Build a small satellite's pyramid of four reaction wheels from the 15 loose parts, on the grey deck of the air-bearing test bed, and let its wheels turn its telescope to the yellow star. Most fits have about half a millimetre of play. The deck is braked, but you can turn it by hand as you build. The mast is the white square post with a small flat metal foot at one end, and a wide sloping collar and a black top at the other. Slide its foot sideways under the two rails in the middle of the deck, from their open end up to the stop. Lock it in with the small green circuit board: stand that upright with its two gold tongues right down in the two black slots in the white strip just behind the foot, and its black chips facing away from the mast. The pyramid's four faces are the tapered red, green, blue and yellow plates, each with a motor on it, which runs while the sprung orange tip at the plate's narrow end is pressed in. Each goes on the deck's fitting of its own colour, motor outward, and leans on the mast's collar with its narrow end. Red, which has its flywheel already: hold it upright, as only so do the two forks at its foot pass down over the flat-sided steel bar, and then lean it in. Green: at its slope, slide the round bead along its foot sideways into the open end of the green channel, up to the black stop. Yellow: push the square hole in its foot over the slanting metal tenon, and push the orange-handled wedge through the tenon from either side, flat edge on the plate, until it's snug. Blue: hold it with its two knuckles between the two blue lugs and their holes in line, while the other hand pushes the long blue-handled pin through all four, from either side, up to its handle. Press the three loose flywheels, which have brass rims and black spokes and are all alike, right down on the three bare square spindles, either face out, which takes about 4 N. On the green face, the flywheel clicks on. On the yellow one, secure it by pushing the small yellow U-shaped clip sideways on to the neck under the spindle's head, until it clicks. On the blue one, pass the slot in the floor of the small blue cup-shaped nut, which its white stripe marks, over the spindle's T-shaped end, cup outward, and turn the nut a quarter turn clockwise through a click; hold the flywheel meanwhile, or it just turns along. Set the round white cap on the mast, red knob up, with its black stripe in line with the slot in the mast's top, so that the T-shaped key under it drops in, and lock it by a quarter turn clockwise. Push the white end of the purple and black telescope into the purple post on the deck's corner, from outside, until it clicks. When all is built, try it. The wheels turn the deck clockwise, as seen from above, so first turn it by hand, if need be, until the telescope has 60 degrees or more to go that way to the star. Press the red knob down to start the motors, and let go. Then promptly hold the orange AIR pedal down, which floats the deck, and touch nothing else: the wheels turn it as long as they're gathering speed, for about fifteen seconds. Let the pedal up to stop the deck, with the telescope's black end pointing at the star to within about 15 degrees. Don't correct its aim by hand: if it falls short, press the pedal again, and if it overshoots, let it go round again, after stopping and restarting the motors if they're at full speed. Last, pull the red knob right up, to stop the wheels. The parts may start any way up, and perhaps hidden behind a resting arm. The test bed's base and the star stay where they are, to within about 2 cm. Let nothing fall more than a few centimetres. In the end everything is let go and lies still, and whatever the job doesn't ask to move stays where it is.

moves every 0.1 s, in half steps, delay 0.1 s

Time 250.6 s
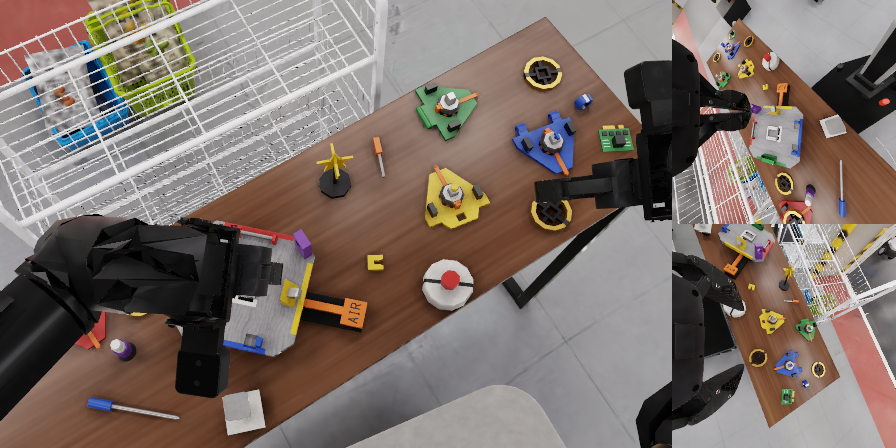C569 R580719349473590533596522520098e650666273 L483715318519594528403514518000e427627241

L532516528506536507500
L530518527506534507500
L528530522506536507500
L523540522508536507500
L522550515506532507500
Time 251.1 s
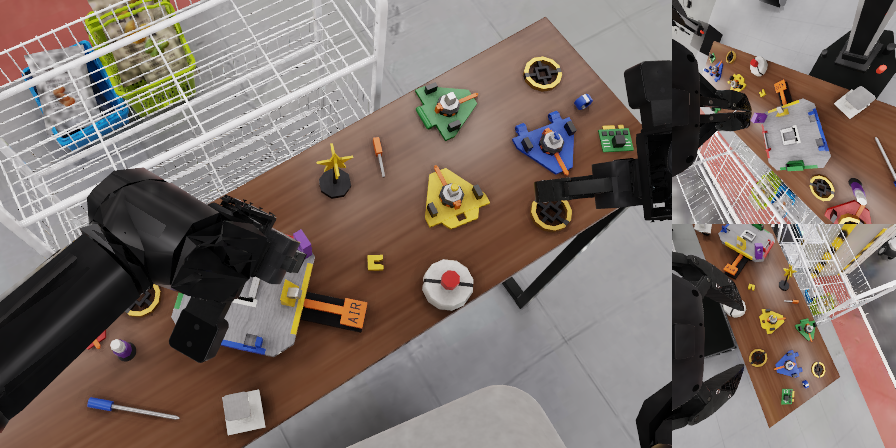C569 R580719349473590533596522520098e650666273 L490721325521594527414505551000e434628250

L520552515504528506500
L514534508501518503500
L510528508502508501500
L506528511502504501500
L508532506500504500500
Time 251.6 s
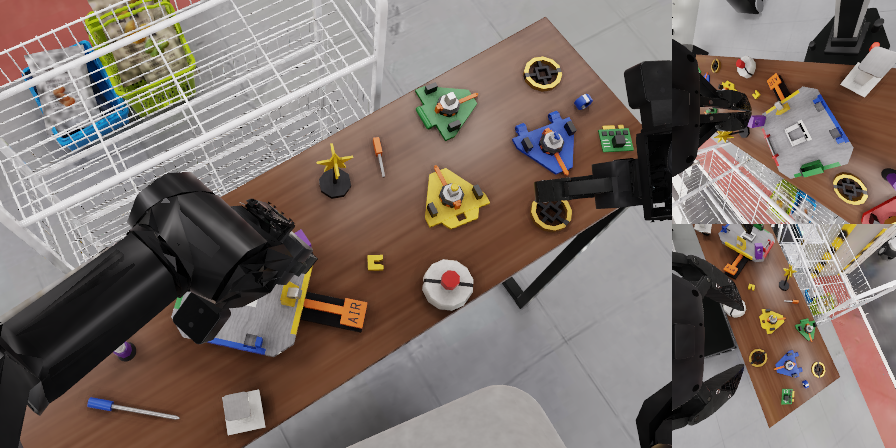C569 R580719349473590533596522520098e650666273 L493730328523594526424500565000e438632255

L506522507
L506518507
L506516507e505524504
L504516506e503524503
L507514505
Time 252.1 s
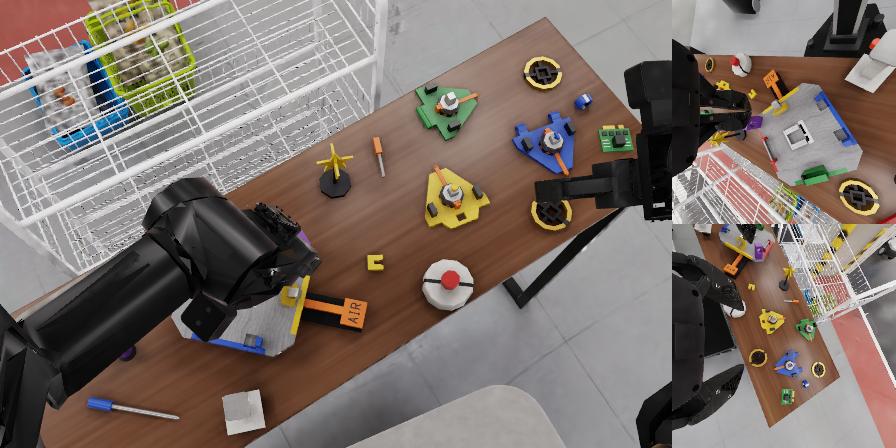C569 R580719349473590533596522520098e650666273 L494736329523594525425500566000e440635256

L504514506
L504512506
L501508503
L503502503
hold
